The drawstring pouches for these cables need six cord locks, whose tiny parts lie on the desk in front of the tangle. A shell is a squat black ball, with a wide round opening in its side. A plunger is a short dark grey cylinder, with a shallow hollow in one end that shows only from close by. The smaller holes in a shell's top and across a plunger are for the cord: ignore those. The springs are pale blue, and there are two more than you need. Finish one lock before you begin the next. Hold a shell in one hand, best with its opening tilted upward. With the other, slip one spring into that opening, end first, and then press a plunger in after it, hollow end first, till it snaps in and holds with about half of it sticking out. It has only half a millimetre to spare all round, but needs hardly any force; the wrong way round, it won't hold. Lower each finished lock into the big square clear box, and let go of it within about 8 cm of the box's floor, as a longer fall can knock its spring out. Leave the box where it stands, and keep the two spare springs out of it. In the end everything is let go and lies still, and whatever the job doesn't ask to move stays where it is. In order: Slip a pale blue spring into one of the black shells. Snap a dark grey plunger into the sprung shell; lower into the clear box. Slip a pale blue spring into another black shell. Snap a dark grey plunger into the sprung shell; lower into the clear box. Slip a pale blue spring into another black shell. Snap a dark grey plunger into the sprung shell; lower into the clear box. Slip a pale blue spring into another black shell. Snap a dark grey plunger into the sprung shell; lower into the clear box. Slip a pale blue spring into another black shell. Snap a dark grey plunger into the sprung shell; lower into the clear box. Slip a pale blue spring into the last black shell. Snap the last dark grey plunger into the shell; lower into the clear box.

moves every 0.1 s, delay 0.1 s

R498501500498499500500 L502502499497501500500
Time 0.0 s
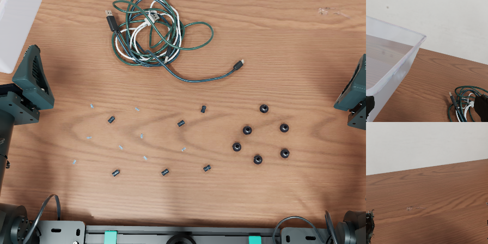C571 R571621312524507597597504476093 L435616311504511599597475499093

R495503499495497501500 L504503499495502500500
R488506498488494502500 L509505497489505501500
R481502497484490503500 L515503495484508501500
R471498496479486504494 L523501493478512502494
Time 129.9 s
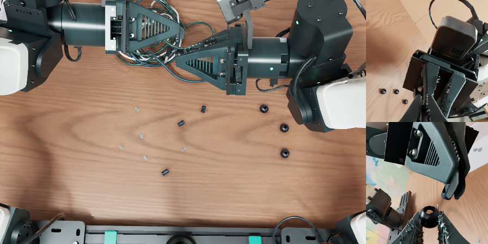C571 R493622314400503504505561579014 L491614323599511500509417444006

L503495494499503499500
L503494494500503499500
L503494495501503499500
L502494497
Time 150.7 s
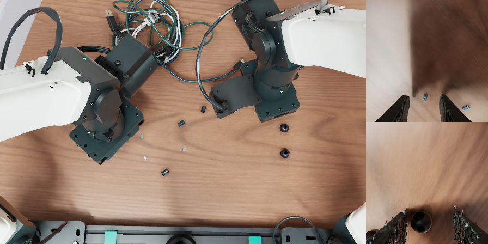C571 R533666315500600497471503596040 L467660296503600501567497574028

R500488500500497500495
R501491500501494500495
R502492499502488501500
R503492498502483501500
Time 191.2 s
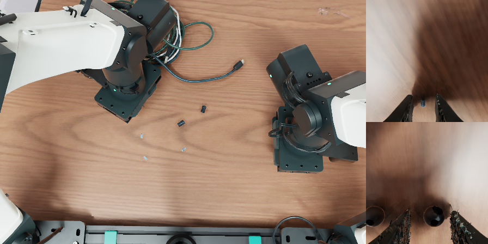C571 R539667291501600504494504400034 L473662314503600502554497584020

R502504497 L499502500
R502503497
R502503497
R502502498
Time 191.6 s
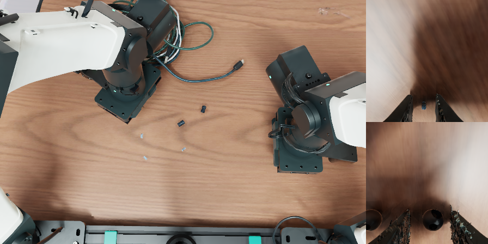C571 R539667291501600503494503400034 L473662314503600502554497584020

R501502499
hold
hold
R501501499500501500494
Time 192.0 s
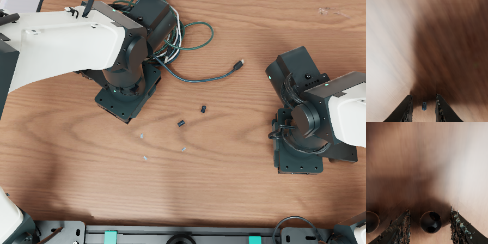C571 R539668290501600502495502400034 L473663314503600502554497584020

R501501498500502499494
R502501498500502499489
R502501497499501499489
R502501497499501499489
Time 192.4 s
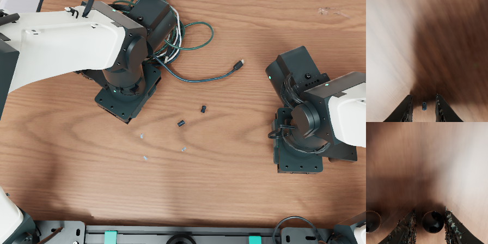C571 R539668291501600503495503400023 L473663314503600502554497584020

R501501497499501499489
R501501497499502499491
R502501498499501499492
R501499499499502499495
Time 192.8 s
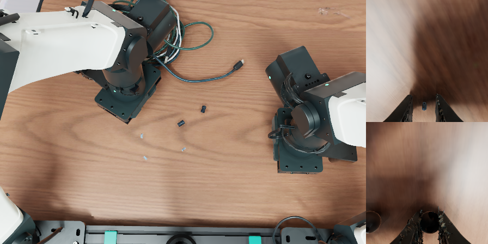C571 R539668291501600503495503400015 L473663314503600502554497584020

R500497500499501499495
R500497501500496499504
R500497501500492500500
R500497502500478500500
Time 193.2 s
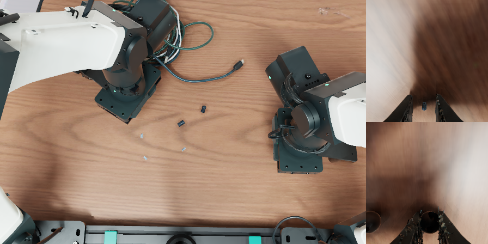C571 R539668291501600503496503400015 L473663314503600502554497584020

R500497501499466500500
R499497501499459500500
R499497502499457501500
R499497502499464501500
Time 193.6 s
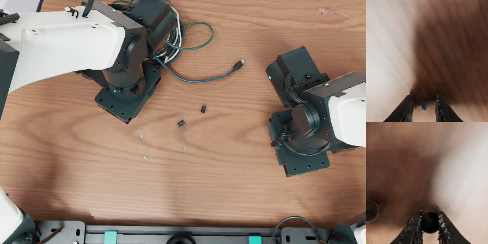C571 R540668290501600503525503403015 L473663314503600502554497584020

R498497502499472502500
R497497502499482502500
R497497501499490502500
R497497501499495502527
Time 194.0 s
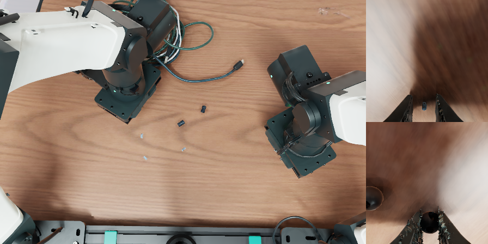C571 R540668290501600503549503413015 L473663314503600502554497584020

R497497501499497502527
R496497503500498502515
R495497505501498503500
R495497505
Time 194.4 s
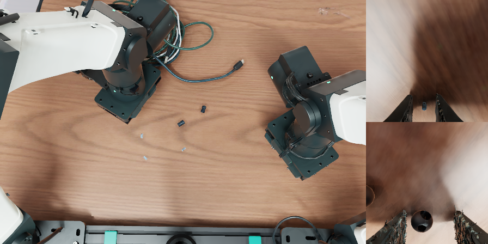C571 R541667288502600501551500414040 L473663314503600502554497584020

R496497505
R497497505
R497497505
R497495509
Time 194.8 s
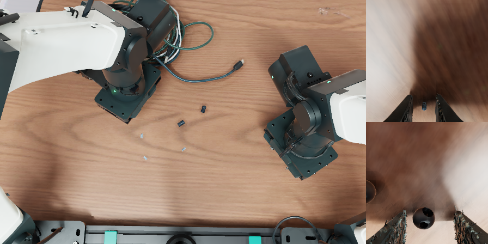C571 R540667288499600500552501415040 L473663314503600502554497584020

R496492511
R497489508
R500487503
R502491498499503499495
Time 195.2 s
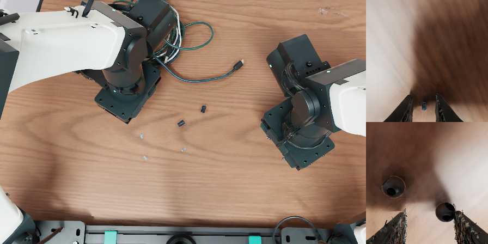C571 R538665292498600502552503415040 L473663314503600502554497584020

R501493499501505499495
R501494499501512499500
R501495497501518499500
R502496496501522499500
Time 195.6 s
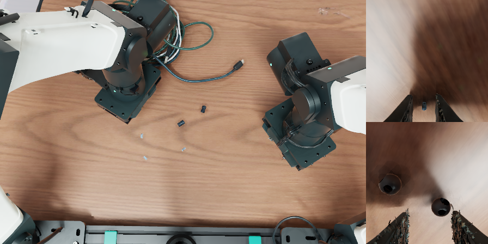C571 R539664292499600501548502412036 L473663314503600502554497584020

R502496495501524499500
R503497493501522499500
R504499491500519499500
R504500490499515498500
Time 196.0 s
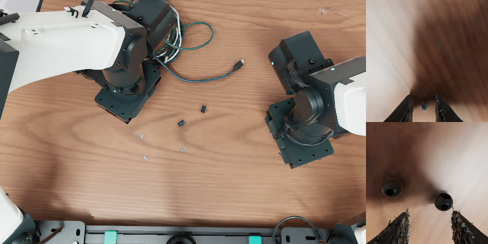C571 R538663293498600504530504405036 L473663314503600502554497584020

R505502488498511498500
R505503488498507498500
R505503488498505498500
R505503488498503498500
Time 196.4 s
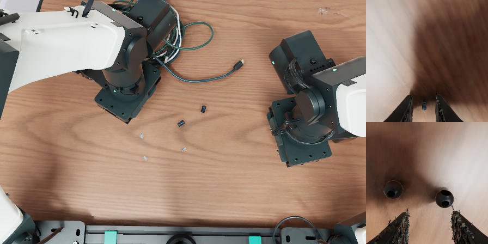C571 R538662293498600504521505402036 L473663314503600502554497584020

R505502489498502498500
R504502491
R502501495
R502501497
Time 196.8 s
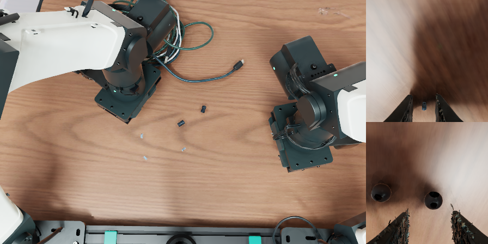C571 R538663291499600503519503402036 L473663314503600502554497584020

R502500499
hold
hold
hold
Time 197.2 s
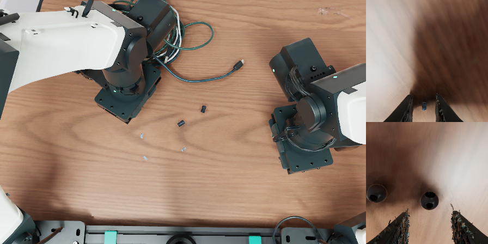C571 R539663290499600502518502402036 L473663314503600502554497584020

hold
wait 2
R501504501500503500500
R501507501500505500500
R502510501500506500500
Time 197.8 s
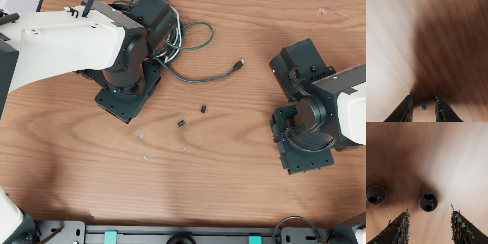C571 R539663290500600502518502402036 L473663314503600502554497584020

R501511502500507500500
R501511501499505499500
R501510501499504499500
R501509502
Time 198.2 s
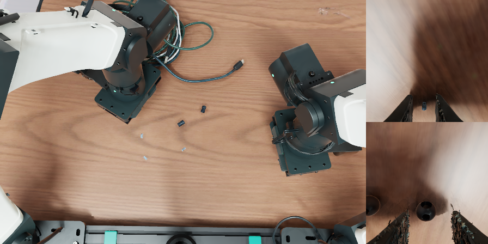C571 R539666290500600502514502401036 L473663314503600502554497584020

R501508502
R501506501
R500504501
R500503501
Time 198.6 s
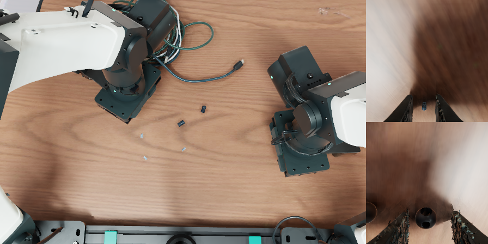C571 R539667290501600502513502401036 L473663314503600502554497584020

R500503502
R500503502
R500503501
hold
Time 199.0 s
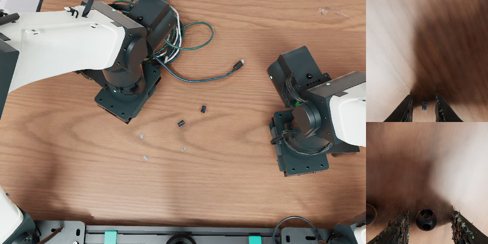C571 R539667290501600502512502401036 L473663314503600502554497584020

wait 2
R500501501500503500494 L500500501501504501494
R499501502501505501494 L499500501501509501494
R499501501500504501489 L498500500501508501491
R500501499500503500489 L497500499501506502492
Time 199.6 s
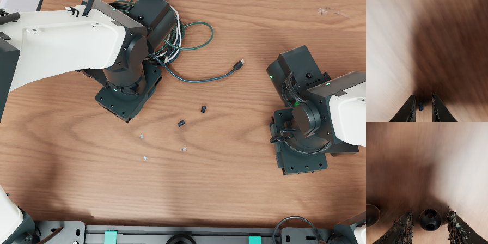C571 R539668291501600503510503401028 L474663315503600502556496583013

R500501499500501500489 L497500498500504502494
R500501499500501500489 L497500498500503502495
R500501499500500500491 L497500498500503502500
R500501499500500500492 L497500498
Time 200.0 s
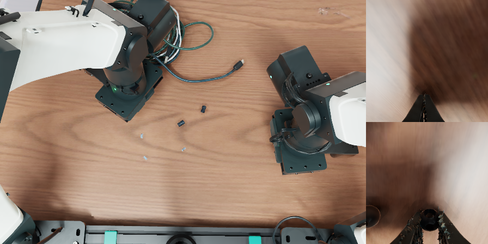C571 R539668291501600503508503400015 L474663315504600503558496581002

R499496501500499501495 L498495499501502501500
R497491503500498502495 L500490501501502500504
R490480511505493508504 L503478504503504492500
R482469519509488515500 L509466510506507483500
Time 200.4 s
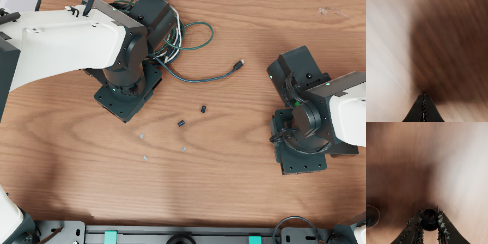C571 R539667290500600503508503400014 L473662314502600501560498580002

R471460529517480524500 L516453514512511471500
R464457533521473529500 L521448512516516464500
R462458531526468530500 L523449506520522461500
R460458530529464529500 L523451502522525461500
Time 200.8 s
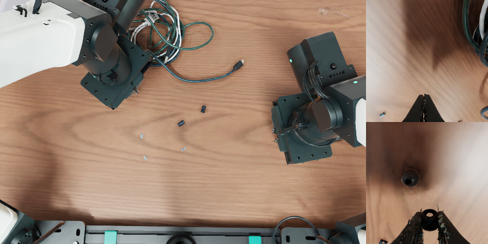C571 R534659298481597517519521404014 L473652319526596512562473574002

R461459523532462527500 L523452498525528463500
R463464516532461524500 L523452497527530465500
R465466511534462521500 L522452494531531468500
R467466509536462519500 L520451493534531470500
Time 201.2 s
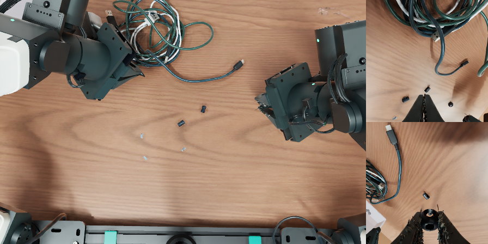C571 R525648309451578538536558427014 L475641322561575525560436548002

R469466506537463517500 L519451490536531472500
R470467505539464515500 L518451488538531475500
R471471502539465512500 L517452485539531478500
R472473499539466510500 L516452483541531480500
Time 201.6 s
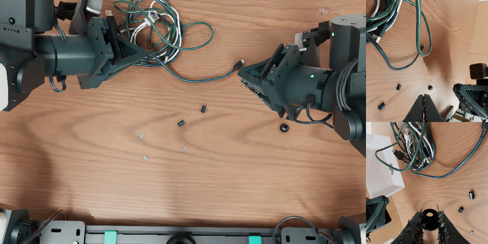C571 R517639316427551547542586472014 L478631324584546530547412505002

R474473497540468509500 L516454482542530483500
R475474496541469508500 L516459479541528486500
R476477492539470506500 L516468478536526489500
R477480490538472505500 L516475478532524491500
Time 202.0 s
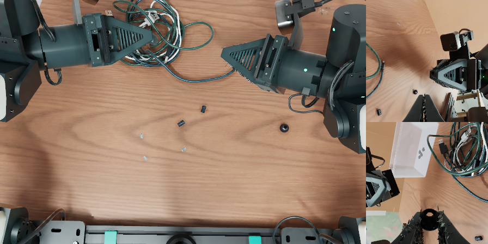C571 R510631321412524542536590524014 L481619323596518523527415454002

R478480490536474504500 L517480479527521493500
R478482489534475504500 L519484479524519495500
R479482489530478503500 L521489479517516497500
R480482490528480503500 L522492481514513498500
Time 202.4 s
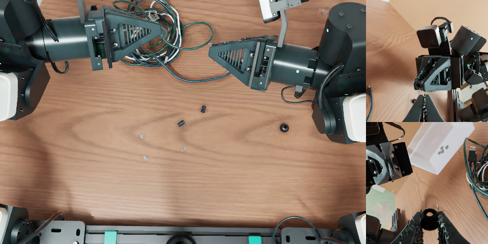C571 R505628320405510529526577559014 L485614322599506512513432428002

R479486484522482503500 L519493485510510498500
R478491480516482503500 L515494488507507498500
R477490480510484502500 L510494490504505499500
R477488483507486501500 L506494491503504499500
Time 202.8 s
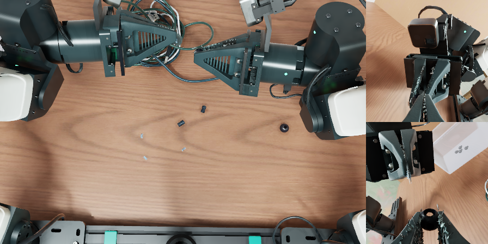C571 R499626316401504516514565574014 L490614319600504505506439421002

R481485491507489501500 L504494492502503499500
R487482498507492502500 L504494493502503499500
R492482501508494502500 L504494493502503499500
R494484499507495502500 L504494493502503499500
